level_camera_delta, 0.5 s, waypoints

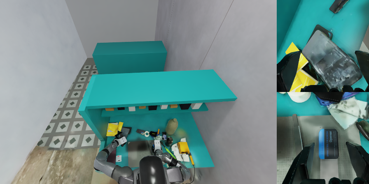R 151 1087 312, -4 78 63, 100 0 6, 48. L -143 1042 382, 43 61 66, 42 52 -75, 81. Camera 1131, 0 74 67, 100 1 0

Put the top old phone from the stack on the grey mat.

R500500500500500500501 L474516502475443460501
